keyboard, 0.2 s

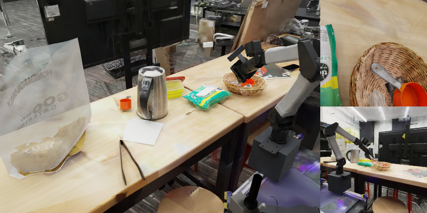R 419 560 1187, -18 60 78, 72 -45 52, 42. Camera 679, 0 52 85, 100 0 0

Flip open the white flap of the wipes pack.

> a21 f1 s14 i8 q13 l8
